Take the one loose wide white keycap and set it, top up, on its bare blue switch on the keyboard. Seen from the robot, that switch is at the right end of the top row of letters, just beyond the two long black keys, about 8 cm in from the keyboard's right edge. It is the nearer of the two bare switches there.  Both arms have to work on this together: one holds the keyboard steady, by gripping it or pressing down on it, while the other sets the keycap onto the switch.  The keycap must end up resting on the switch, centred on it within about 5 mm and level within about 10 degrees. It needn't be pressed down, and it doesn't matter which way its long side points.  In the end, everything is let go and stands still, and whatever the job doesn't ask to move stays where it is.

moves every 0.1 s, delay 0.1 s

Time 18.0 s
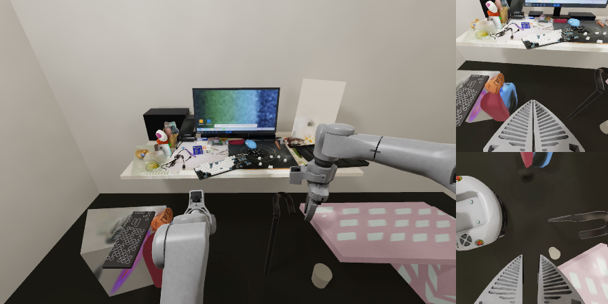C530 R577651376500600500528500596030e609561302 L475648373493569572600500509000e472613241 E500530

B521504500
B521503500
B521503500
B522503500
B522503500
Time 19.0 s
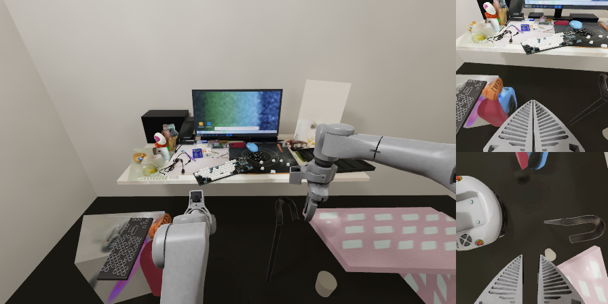C530 R577651376500600500528500596030e609561302 L475648373493569572600500509000e472613241 E500530

B521503500
B522503500
B522503500
B522503500
B522503500
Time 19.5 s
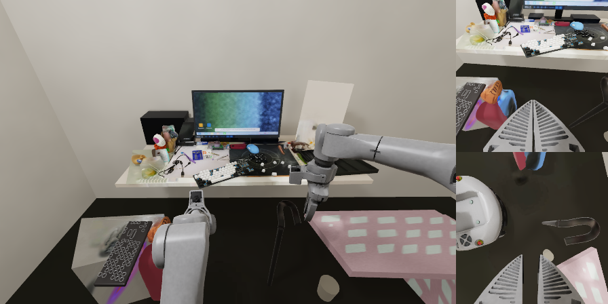C530 R577651376500600500528500596030e609561302 L475648373493569572600500509000e472613241 E500530

B521503500
B521503500
B521504500
B521504500
B522504500
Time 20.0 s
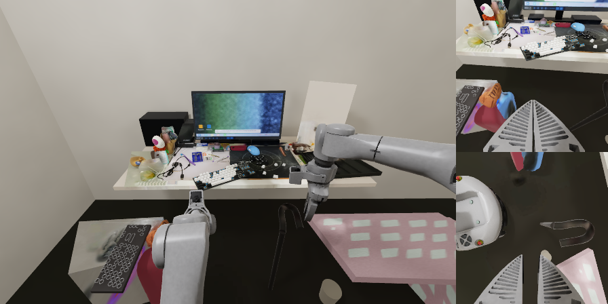C530 R577651376500600500528500596030e609561302 L475648373493569572600500509000e472613241 E500530

B522503500
B522503500
B522503500
B521503500
B521503500
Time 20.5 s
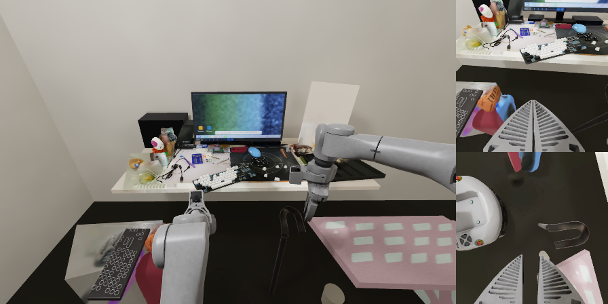C530 R577651376500600500528500596030e609561302 L475648373493569572600500509000e472613241 E500530

B521504500
B521504500
B522504500
B522503500
B522503500
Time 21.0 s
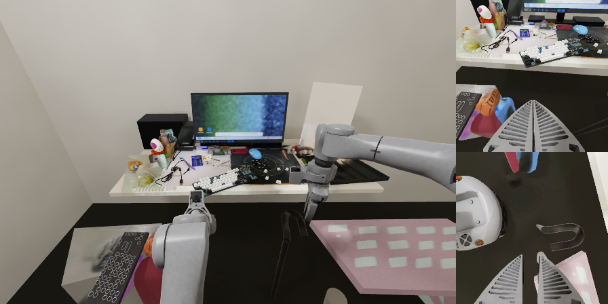C530 R577651376500600500528500596030e609561302 L475648373493569572600500509000e472613241 E500530

B522503500
B521503500
B521503500
B521503500
B521503500
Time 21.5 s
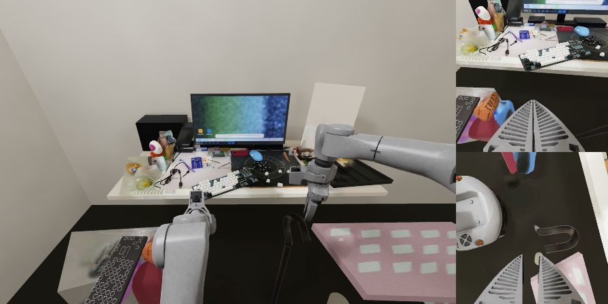C530 R577651376500600500528500596030e609561302 L475648373493569572600500509000e472613241 E500530

B521504500
B522504500
B522504500
B522503500
B522503500
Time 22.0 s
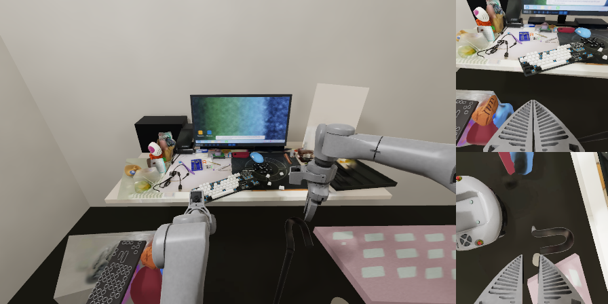C530 R577651376500600500528500596030e609561302 L475648373493569572600500509000e472613241 E500530

B521503500
B521503500
B521503500
B521503500
B522504500
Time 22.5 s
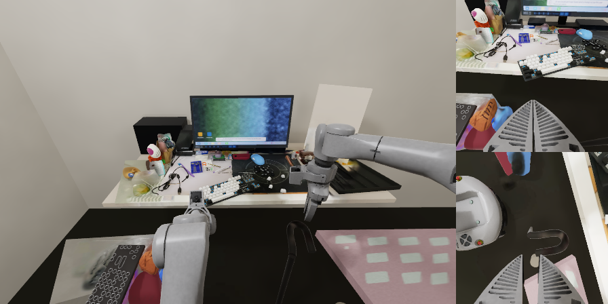C530 R577651376500600500528500596030e609561302 L475648373493569572600500509000e472613241 E500530

B522504500
B522504500
B522503500
B521503500
B521503500
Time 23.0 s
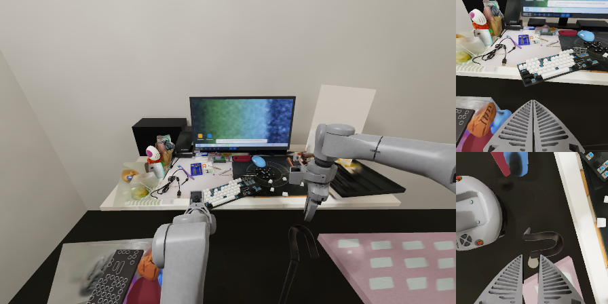C530 R577651376500600500528500596030e609561302 L475648373493569572600500509000e472613241 E500530

B521503500
B521503500
B522504500
B522504500
B522504500
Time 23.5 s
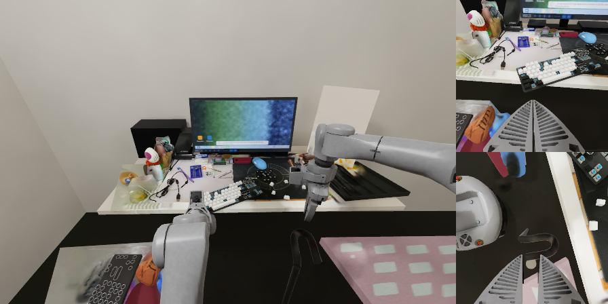C530 R577651376500600500528500596030e609561302 L475648373493569572600500509000e472613241 E500530

B522503500
B521503500
B521503500
B521503500
B521503500
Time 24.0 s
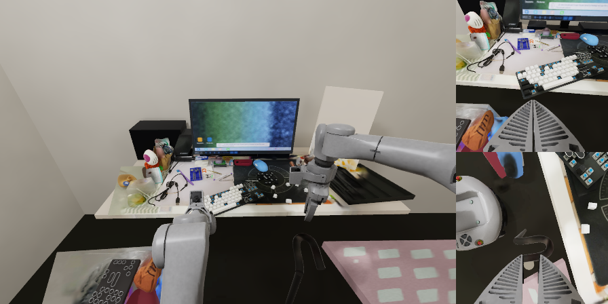C530 R577651376500600500528500596030e609561302 L475648373493569572600500509000e472613241 E500530

B522503500
B522503500
B522504500
B522504500
B522504500
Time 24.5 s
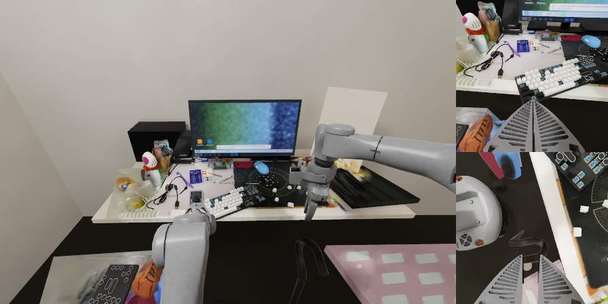C530 R577651376500600500528500596030e609561302 L475648373493569572600500509000e472613241 E500530

B521503500
B521503500
B521503500
B521503500
B522504500
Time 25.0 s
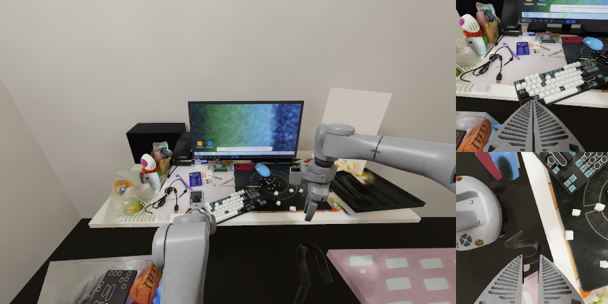C530 R577651376500600500528500596030e609561302 L475648373493569572600500509000e472613241 E500530

B522504500
B522504500
B522503500
B521503500
B521503500
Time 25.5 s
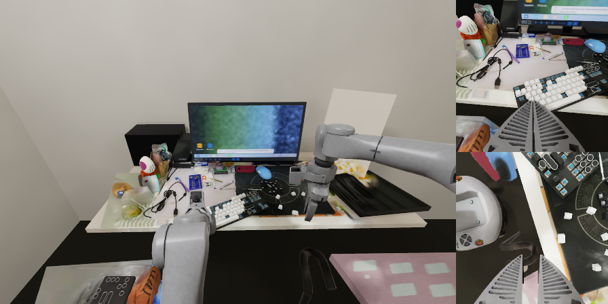C530 R577651376500600500528500596030e609561302 L475648373493569572600500509000e472613241 E500530

B521503500
B521503500
B522503500
B522503500
B522504500
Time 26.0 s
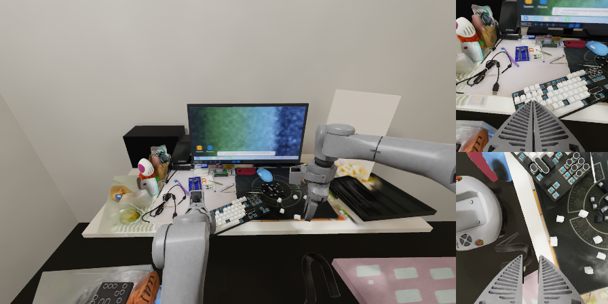C530 R577651376500600500528500596030e609561302 L475648373493569572600500509000e472613241 E500530

B522504500
B521504500
B521503500
B521503500
B521503500
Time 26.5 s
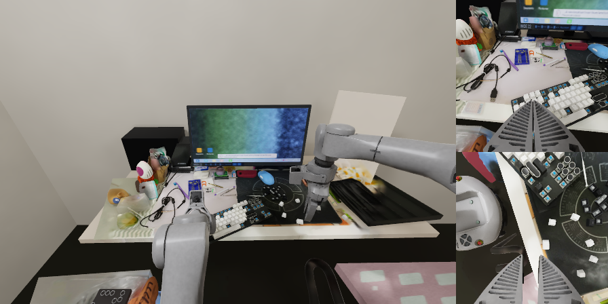C530 R577651376500600500528500596030e609561302 L475648373493569572600500509000e472613241 E500530

B522503500
B522503500
B517503500
B512502500
B507502500
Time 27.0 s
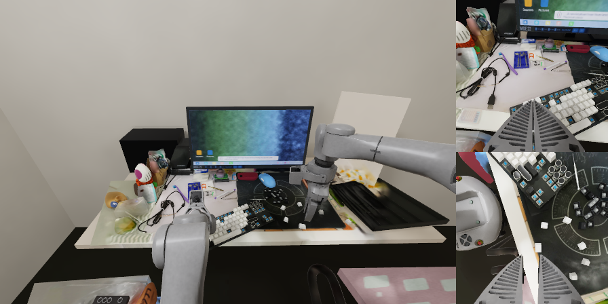C530 R577651376500600500528500596030e609561301 L475648373493569572600500509000e472613240 E500530

hold
hold
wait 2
R500505502 L501504500
R501511503 L502509501
R500515502 L502512500
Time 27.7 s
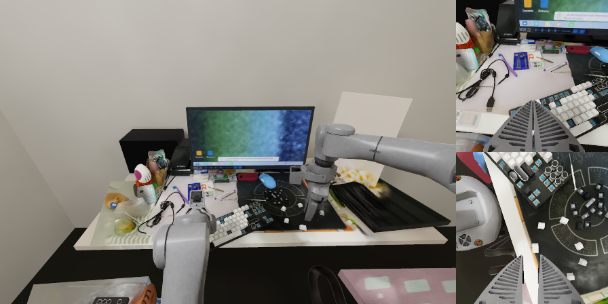C530 R578652377500600500529499596030e609561302 L476649374493569572600500509000e472613241 E500530

R499515500e499496502 L501511500
R499513500e500492503 L501510500
R501504507501499501500 L501509500e494502500
R499503506 L501508500e492503501
R499506502 L497507500
